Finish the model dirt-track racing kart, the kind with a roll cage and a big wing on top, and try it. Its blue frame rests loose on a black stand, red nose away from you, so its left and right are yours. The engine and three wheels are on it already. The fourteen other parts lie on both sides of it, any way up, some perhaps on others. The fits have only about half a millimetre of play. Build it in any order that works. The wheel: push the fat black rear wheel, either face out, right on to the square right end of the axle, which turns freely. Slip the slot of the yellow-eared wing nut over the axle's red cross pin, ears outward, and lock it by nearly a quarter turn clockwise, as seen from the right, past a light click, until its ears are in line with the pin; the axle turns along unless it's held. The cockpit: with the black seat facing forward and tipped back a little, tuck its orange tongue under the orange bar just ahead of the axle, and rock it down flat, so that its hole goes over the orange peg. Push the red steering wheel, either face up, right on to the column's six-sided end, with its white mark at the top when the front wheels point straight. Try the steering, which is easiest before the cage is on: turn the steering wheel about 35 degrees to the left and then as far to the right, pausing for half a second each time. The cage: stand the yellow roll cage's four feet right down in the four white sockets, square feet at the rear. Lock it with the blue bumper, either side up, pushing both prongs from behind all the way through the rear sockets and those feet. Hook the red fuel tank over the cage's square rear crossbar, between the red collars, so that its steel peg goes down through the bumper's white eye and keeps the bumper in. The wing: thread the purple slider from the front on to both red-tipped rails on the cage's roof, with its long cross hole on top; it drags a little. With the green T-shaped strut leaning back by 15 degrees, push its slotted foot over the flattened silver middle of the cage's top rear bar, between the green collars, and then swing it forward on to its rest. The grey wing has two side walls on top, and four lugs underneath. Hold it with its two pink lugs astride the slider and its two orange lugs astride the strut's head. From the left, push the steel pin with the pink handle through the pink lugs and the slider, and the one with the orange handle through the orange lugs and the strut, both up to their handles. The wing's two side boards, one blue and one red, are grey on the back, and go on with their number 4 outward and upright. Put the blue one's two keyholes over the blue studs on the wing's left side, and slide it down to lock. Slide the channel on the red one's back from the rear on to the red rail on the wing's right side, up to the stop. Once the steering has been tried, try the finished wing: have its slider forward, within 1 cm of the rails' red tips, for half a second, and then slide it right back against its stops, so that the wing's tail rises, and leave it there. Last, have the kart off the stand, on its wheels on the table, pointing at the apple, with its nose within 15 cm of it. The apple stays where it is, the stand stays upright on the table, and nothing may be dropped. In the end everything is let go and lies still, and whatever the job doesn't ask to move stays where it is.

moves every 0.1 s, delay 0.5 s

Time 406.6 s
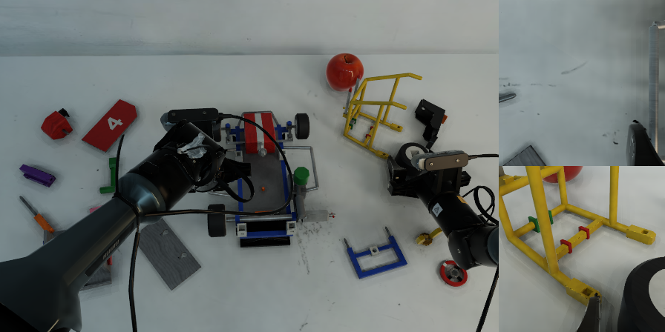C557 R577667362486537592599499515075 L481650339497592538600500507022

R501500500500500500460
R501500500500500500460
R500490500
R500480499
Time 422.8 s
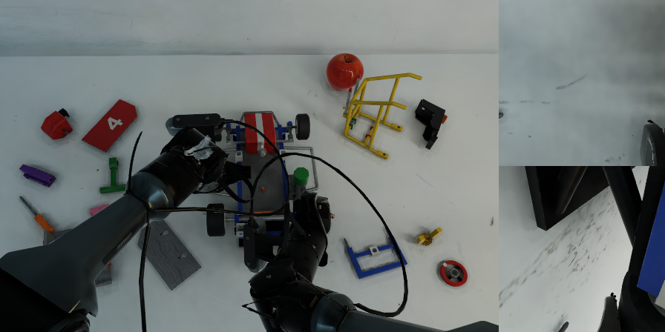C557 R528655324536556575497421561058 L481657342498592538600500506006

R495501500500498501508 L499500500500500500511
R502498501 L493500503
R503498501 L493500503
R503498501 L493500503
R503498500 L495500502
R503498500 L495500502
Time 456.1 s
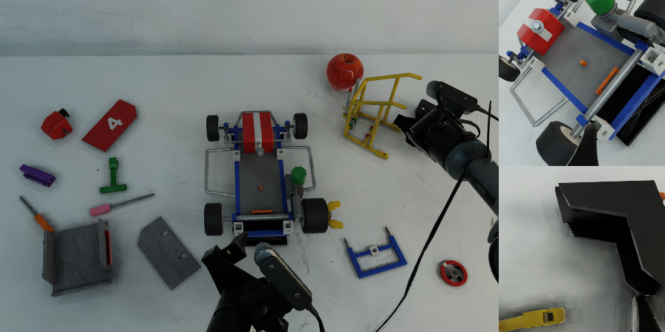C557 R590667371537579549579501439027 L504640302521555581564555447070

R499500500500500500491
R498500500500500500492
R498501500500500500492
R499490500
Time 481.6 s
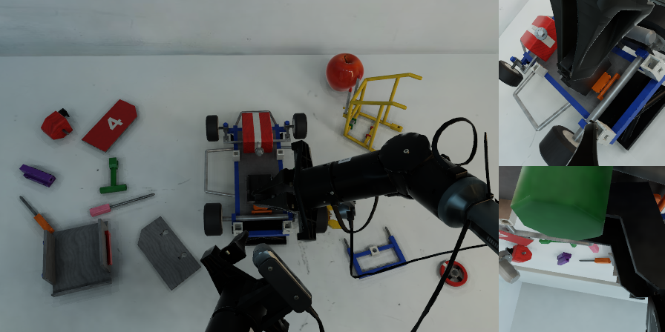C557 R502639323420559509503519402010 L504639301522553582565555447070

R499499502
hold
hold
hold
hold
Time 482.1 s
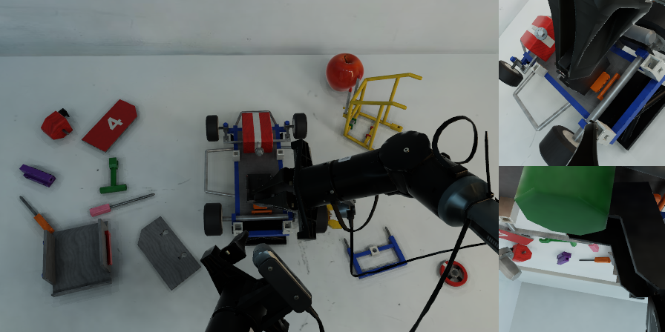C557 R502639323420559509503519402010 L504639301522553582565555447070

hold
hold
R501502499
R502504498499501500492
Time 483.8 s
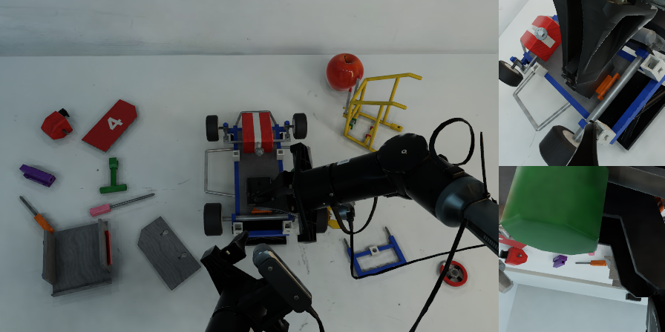C557 R502640322420559507505518402010 L504639301522553582565555447070

R501503498
R501503498
R501503498
R501502499
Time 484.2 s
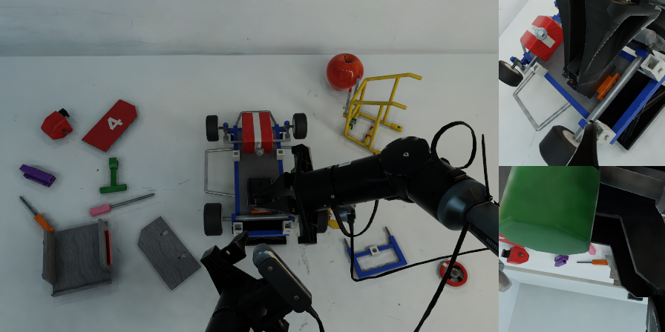C557 R502640322420559508504519402010 L504639301522553582565555447070

R501502499
R501502499
R501502499
R501502499
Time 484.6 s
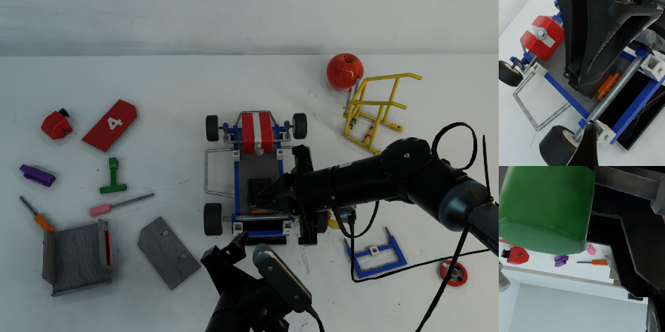C557 R502640321420559509503519402010 L504639301522553582565555447070

R501502499
R500501500499499499492
hold
R500500500498499499492
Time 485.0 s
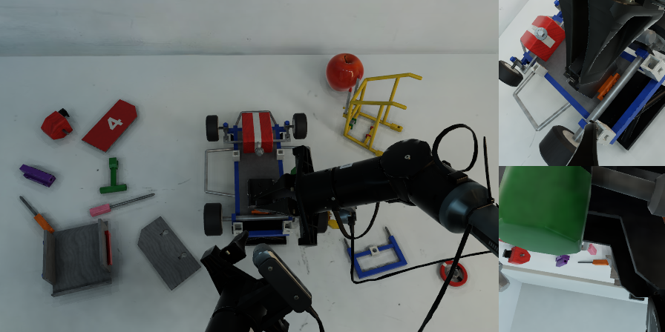C557 R502640321420559509503519402010 L504639301522553582565555447070

R499500501497499499492
R499500501497499500492
R499500501497498500492
R499500501497498500492
R499500501497499500492
R499500501497499500492
R499500501497499500492
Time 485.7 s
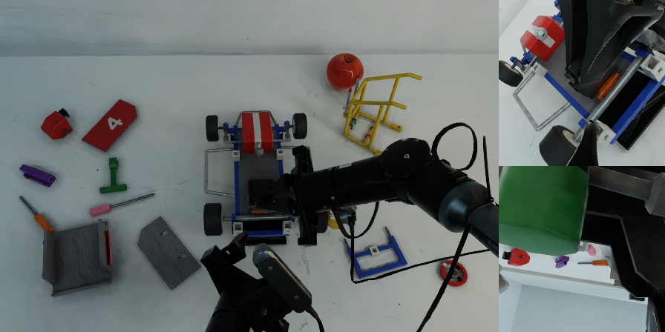C557 R502640321420560508503517402010 L504639301522553582565555447070

R499500501497499500492
hold
R499500501497499500492
R500500502497500500492
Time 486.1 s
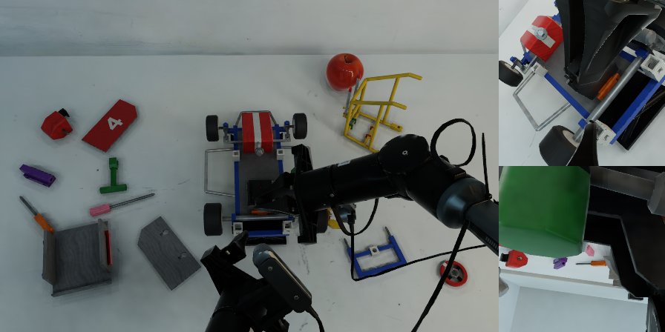C557 R502640322420560507503515401010 L504639301522553582565555447070

R500500502496500500492
R500500502496500500492
R500499503495500499492
R500499503494500499492
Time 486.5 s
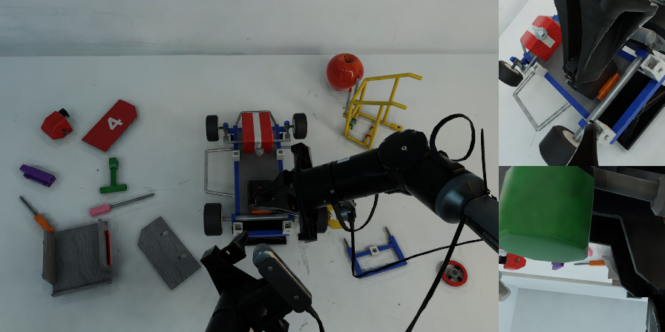C557 R502640322420560504504512401010 L504639301522553582565555447070

R500499503493500499492
R500499503493500500492
R500500502495500500492
R500501501
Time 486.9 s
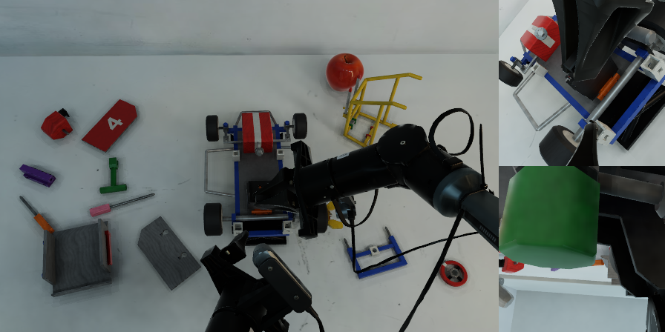C557 R502640323420560502504508400010 L504639301522553582565555447070

hold
R500502500
R500502500
hold
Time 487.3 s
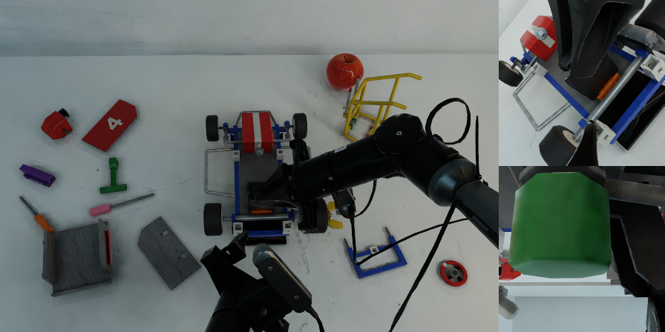C557 R502640324421561497504501400010 L504639301522553582565555447070

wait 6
R500502500500501500514
R500501500500501500510
R500501500500501500506
R500496502
R499493503
R500493502
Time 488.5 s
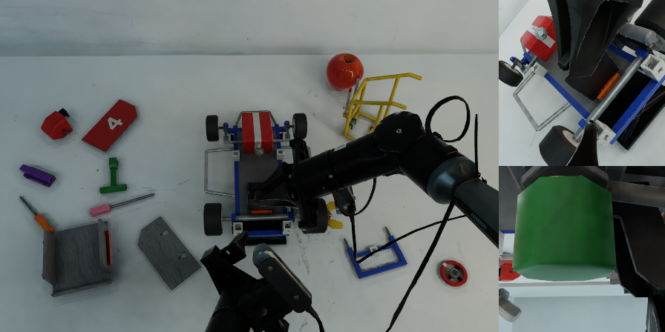C557 R502640324420561496505500400011 L504639301522553582565555447070

R500493502
R500494501
R499496501
R499498500
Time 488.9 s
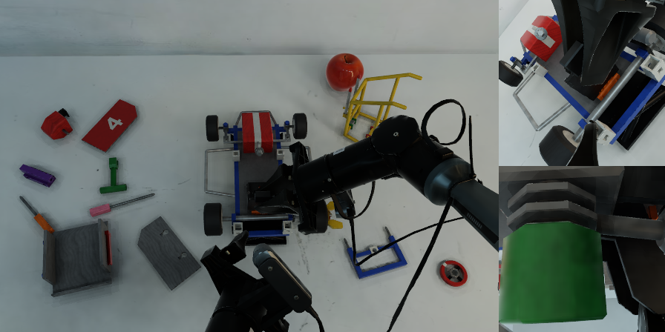C557 R502643323421561495504497400019 L504639301522553582565555447070

hold
hold
hold
hold
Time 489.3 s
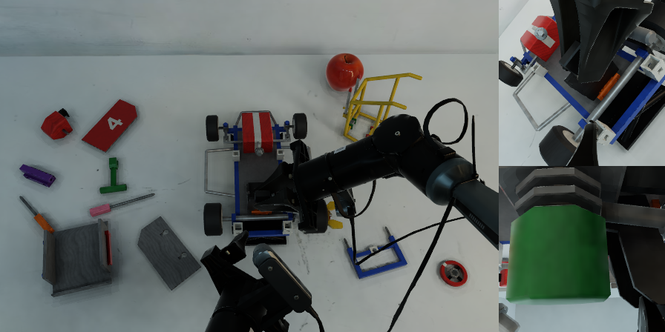C557 R502641324421561496504499400019 L504639301522553582565555447070

hold
R508494500 L501500500499501498500
R517488501 L501499500497502497500
R527485493502497498500 L502498499496503495500
R536485486504495495500 L501498500496503495500
R533490484504494494500 L500500500497502497500
R530500476507490491500 L501500500497502497500
R529508469509486489500 L501500500497502496500
R528514466510482487500 L501499499496503495500
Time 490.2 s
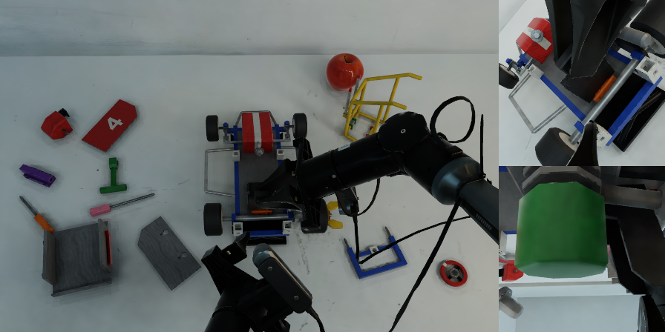C557 R504639324420560498503500400019 L505638301525553581565553445070

R526516466510480486500 L501499499495503495500
R525517469510479487500 L501499498495503495500
R523518470510479487500 L502499498496503495500
R522518471509478487500 L501499498496504495500
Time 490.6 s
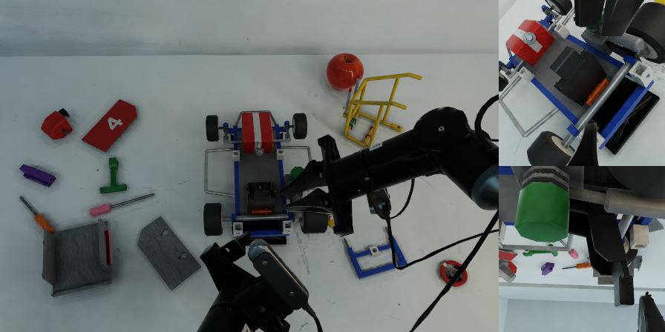C557 R514635318424565497510507401019 L505638301529555578565548441070

R521518472508478487500 L501498498495504495500
R521518474508477488500 L502498498495504495500
R521517476508477488500 L502498497495504495500
R521517477507477488505 L502499497496504495500
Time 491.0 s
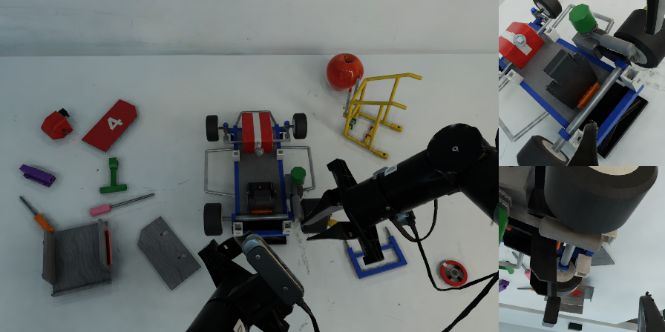C557 R522639308434575491530516406019 L506637300535557574566541437070

R521516479507477488506 L502498496496504495500
R522516481507476489508 L502498496496504496500
R522515483506476489505 L501498496495504496500
R523515485506476489506 L501498496495504495500
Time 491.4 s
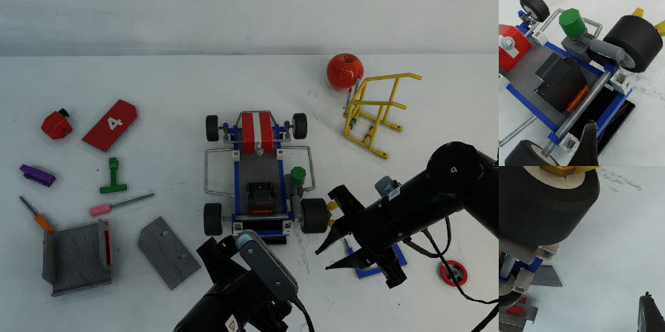C557 R528644300447583486553520418019 L506636300542558570565534433070

R522514486506476489500 L502498496495504495500
R523513487506476489506 L502498496496504495500
R523512489506476489500 L502498495496504496500
R523512491505476490506 L502497495496505495500
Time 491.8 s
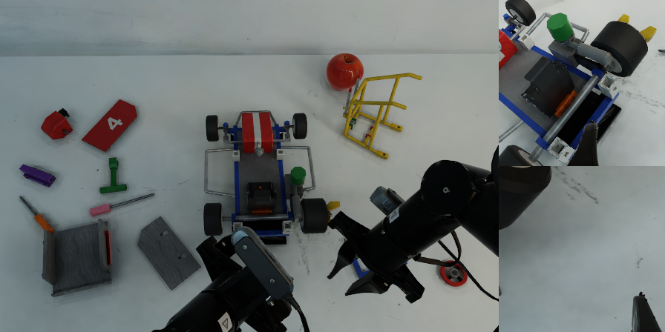C557 R533648293460590481574519435027 L507635298548559565564528428070

R523511493505475490500 L502497495496505495500
R523510495505475490505 L502497495496505495500
R522509496505476490500 L502497496497505495500
R517507498503483493500 L502497497499504496500
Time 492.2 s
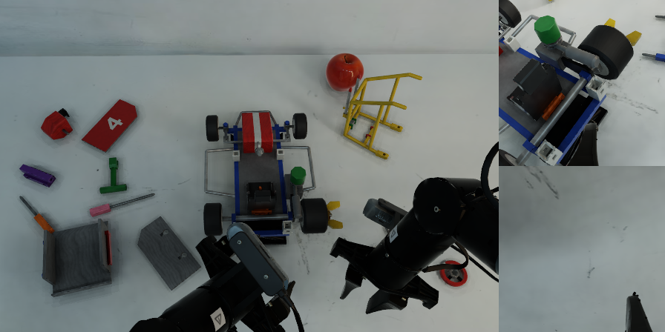C557 R539652288475594478589514458034 L508635297553560560562521424070

R515506499503484493505 L502497497499503496500
R515505500502485493500 L502496498499503495500
R515505500502485493500 L502497498498502495500
R512504501502489495500 L502498498499502496500
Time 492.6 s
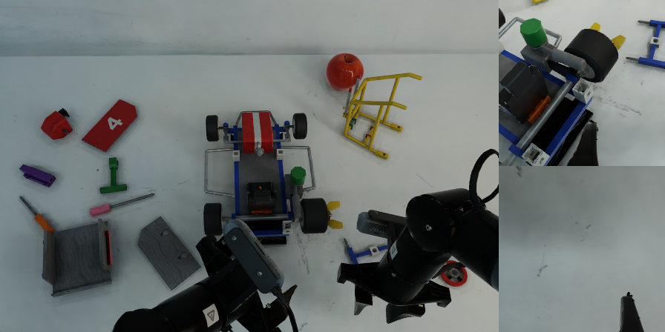C557 R545655285489597478598507483040 L509634296559560554559514421070

R511503501502489495500 L502497498499502497500
R512503502502488495500 L501496498499502497500
R513503502502487494500 L501496497498502496500
R513503502502487494500 L502497497498503496500
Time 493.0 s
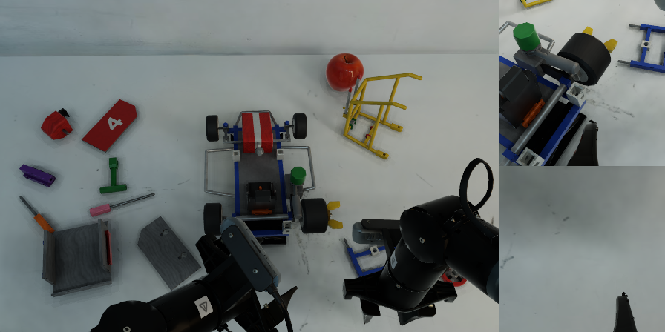C557 R549656284498598480600502500045 L509633295562559552557512418070

R510503502501491496500 L502498498498502497500
R507502502501494497500 L501498499
R505501502501497498500
R504501502501498498500
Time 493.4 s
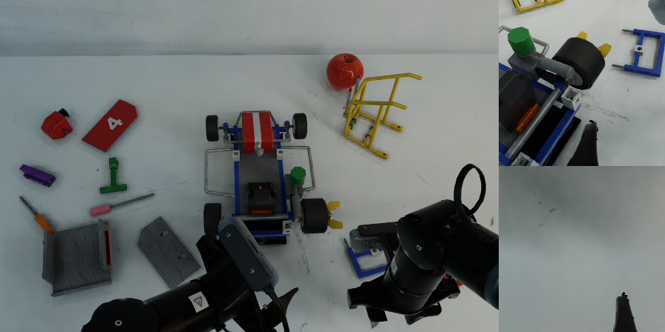C557 R552657284505598481599497514045 L509632294565557550555509417070

R504501502
R504501503
R504501502
R502500501
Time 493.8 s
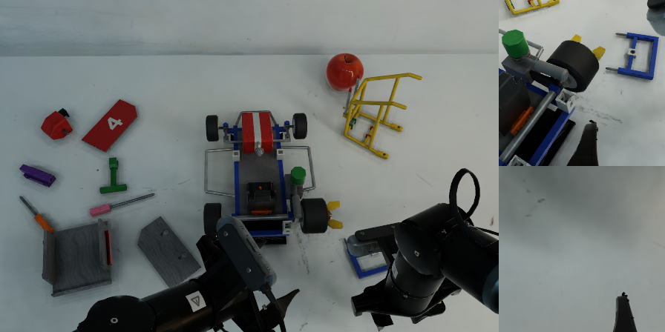C557 R553658283508598482598495520045 L510631294567557548554507416070

hold
hold
R506502500500492497506 L501498498499502499500
R511503500501485494506 L502496497498503497500
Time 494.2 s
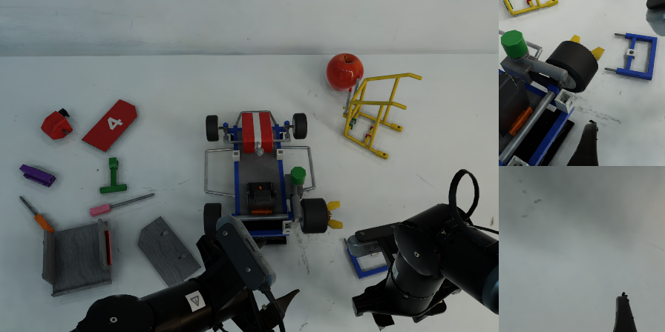C557 R554658284509598483598494521045 L510631294567557548554507416070

R515504501501479492506 L503494496498504496495
R516503502501477492500 L504493495498505495495
R516502504500477492505 L503492495498505495500
R515501504500477492500 L503492495498505495500
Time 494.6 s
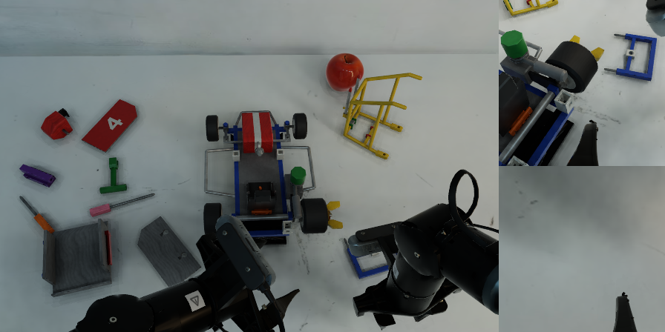C557 R554658284511598484597493522047 L510631294568556548554506416070

R514501505500477492505 L503492495498505495500
R514501505500477492500 L503492495498505495500
R514500507500477492500 L503492496498505495500
R513499507500477491500 L504491496498505495500
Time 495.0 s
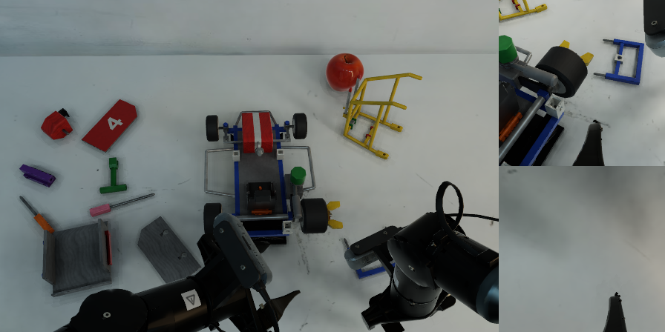C557 R559659284522597488589486543054 L510630293572554543550502414065

R512498508499477491500 L504491496498505494500
R512498509499477491500 L504490496498505494500
R511498509499477491500 L503489497499505494500
R511498509498477491500 L503489497499504494500
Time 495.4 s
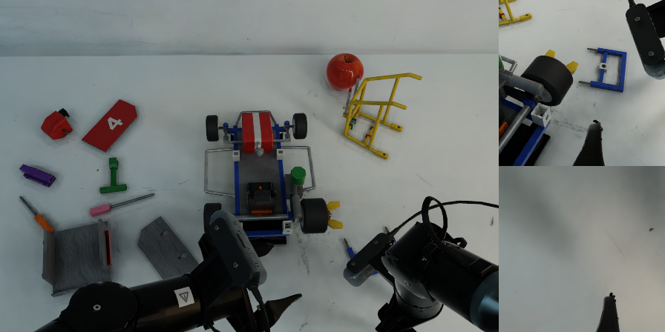C557 R564660286534594496570478567059 L511627291578551537545496411065

R510498510498477491500 L503489498499505494495
R509497510498477491500 L503489498499505494495
R509497510498478491500 L504488498499505494500
R508497511498478491500 L504490497499505494500
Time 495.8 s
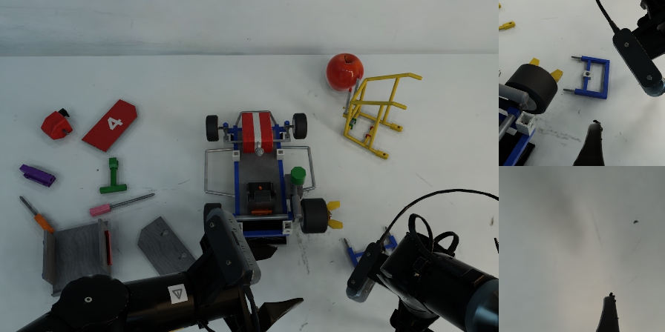C557 R568660289543590505548473584059 L511625289582547531540490409065

R508497511497478490500 L503491498499505494500
R507497511497477490500 L503491498498504494500
R507498511497477490500 L503491499498504494500
R506498511496478490500 L503491499498504494500
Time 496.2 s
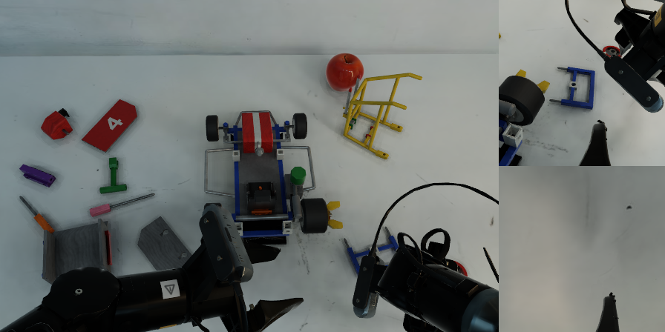C557 R572659292550585515521472594059 L512622288587542526535486407061

R506498510496478490500 L502491500498504494500
R506498510496478490500 L502491500498504494500
R507499509496478489500 L502491500498504493500
R507499509495478489500 L502491499498504493500
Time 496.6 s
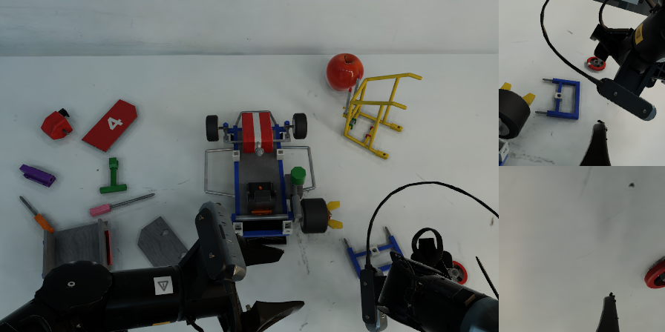C557 R574659295553581524497474596059 L512619286590538521529483406061

R507500507495479489500 L501490499498504493500
R508501506495480490500 L501491500498504494500
R506501504496486493500 L501493501499503496500
R506501503496488495500 L502494502499502496500
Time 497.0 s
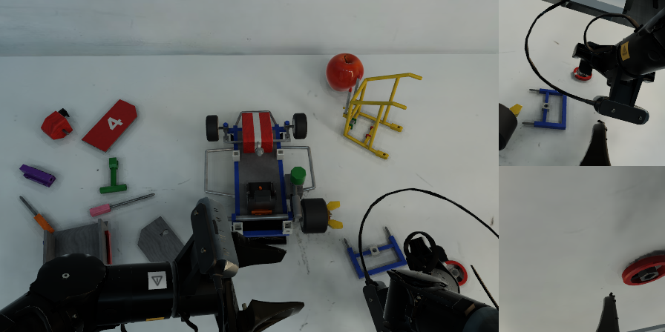C557 R576659298555577534470481593059 L512616285593533516524479405061

R508502502496490495500 L501495502499502496500
R509502500496489494500 L501496501498502496500
R508502500497491495500 L501496502498502497500
R506501500498495497500 L502497503
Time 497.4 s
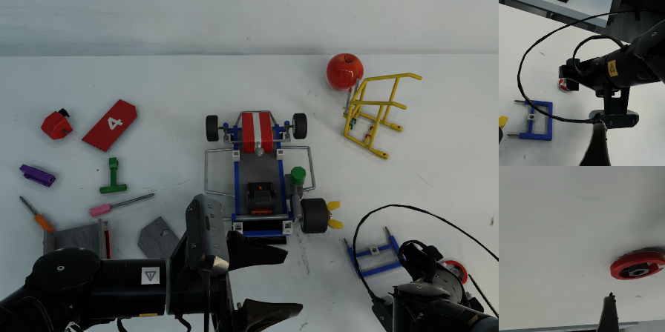C557 R578659300554573542447491584059 L512613284596527511518476405061

R504500501 L502498503
R503499500 L502500503
R503499500 L501501503
R503499500 L501501503
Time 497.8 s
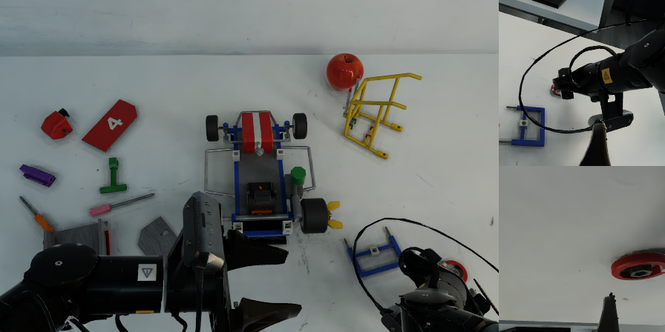C557 R580661300552571547434499575059 L512612283597524508514474404061

R503499500 L501500502
R502499500 L501500502
R502499500
hold
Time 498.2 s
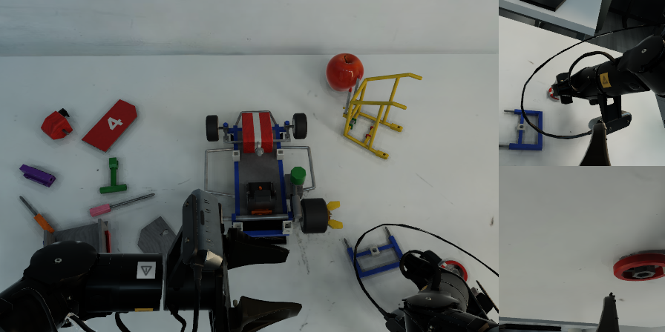C557 R580661300552571547433500574059 L512611284597523507513474404061

hold
hold
hold
R505506504
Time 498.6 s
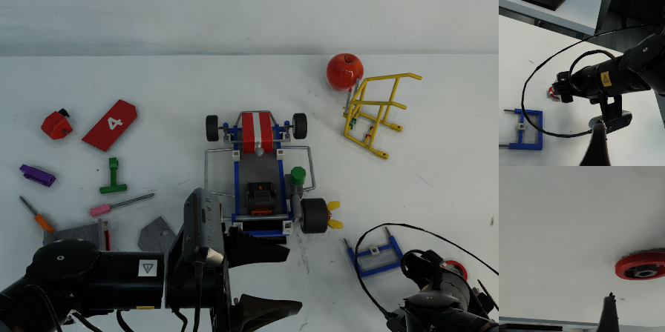C557 R580661300552571547433500574059 L512612284597523507513473405061

R510512508
R510515509
R508516508
R506514507
R505512505
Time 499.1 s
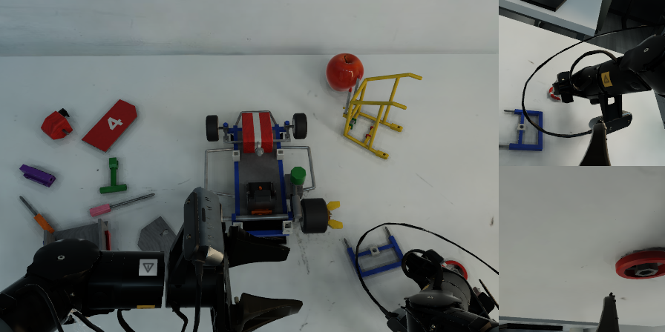C557 R581661301552571547433500574059 L512611284597523507514473405061

R504511504
R503510503
R503510503
R504510503
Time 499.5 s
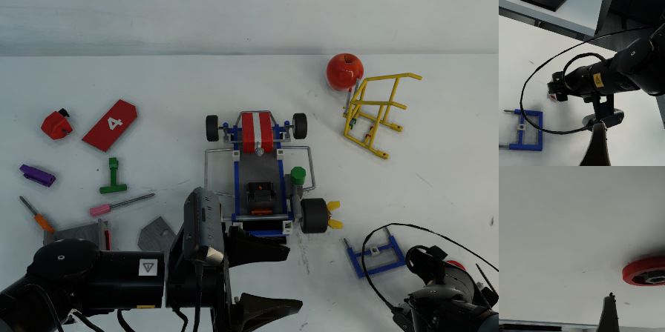C557 R584664303552571547433501574059 L512611284597523507514473405061

R504510503
R502508502
R500506501
R499505500
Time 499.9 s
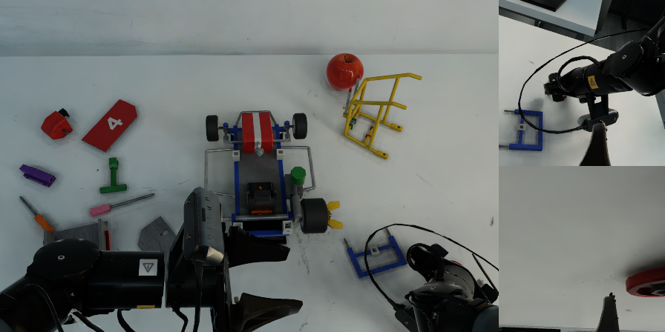C557 R586666305552571547432500574059 L512611284597523507514473405061

R499505499
R499503500
hold
hold
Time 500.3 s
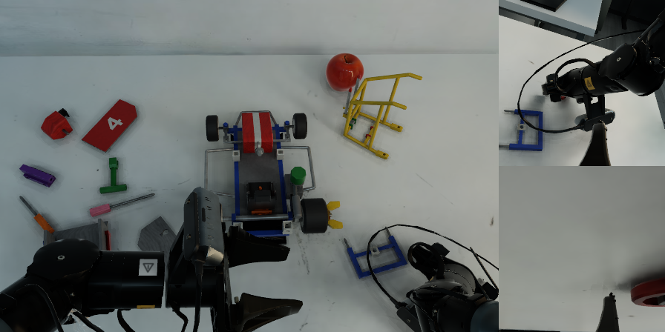C557 R587668306552571547432501574059 L512611284597523507514473405061

R499501500500500500460
R499501500500500500460
R500501500500500500460
R500501500500500500460
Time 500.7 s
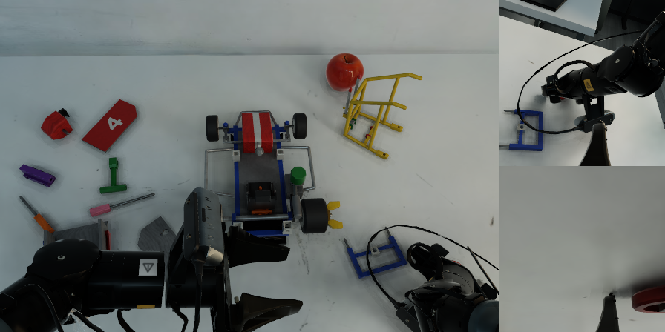C557 R587669306552571547433500574059 L512611284597523507514473405061

R500501500500500500460
R500501500500500500460
R500490500
R500479500
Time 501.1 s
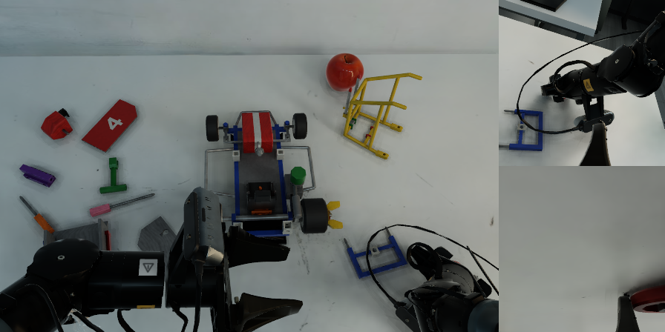C557 R587669306552571547433500574043 L512611284597523507514473405061

R489470499502499505490
R479463499504499511490
R478468499504499511490
R469474500505497515490
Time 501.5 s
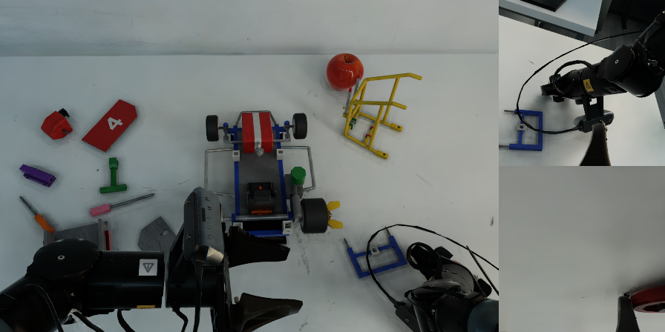C557 R587669306552571547433500574043 L512611284597523507514473405061

R463479501506495519490
R458480502508493523490
R456481503509492524490
R456481502509492524490
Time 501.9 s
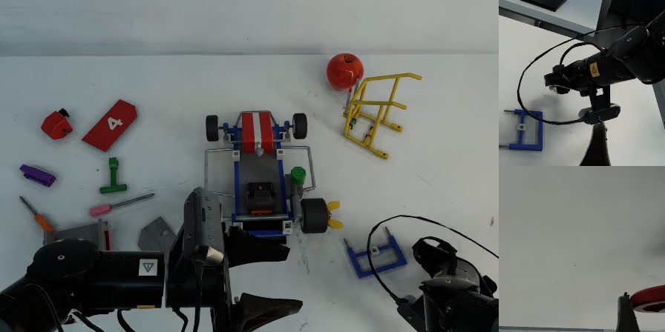C557 R584661306548574548433495574043 L512611284597523507514473405061

R458482500508492523490
R459481499508492523490
R459479498508491523490
R459476497509491524490 L500499500
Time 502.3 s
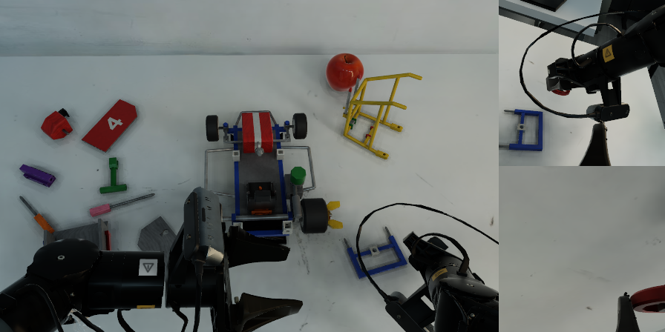C557 R573655306529578555432477570043 L512611284597523507514473405061

R460475496509491524490
R460473494508491524490
R461472493508491524490
R463469491508491525490
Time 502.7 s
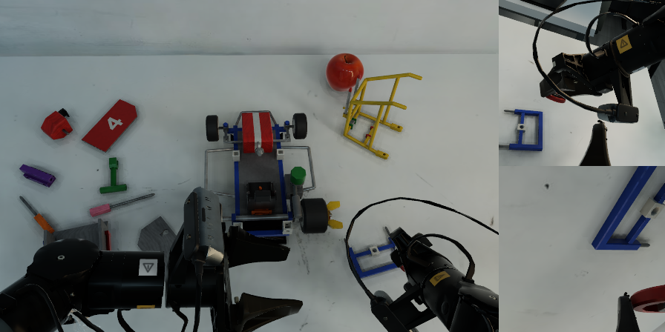C557 R560651306505578562435455562043 L512611284597523507514473405061

R464468489508490525490
R465466487508489524490
R466464486507490525490
R469463483507489524490
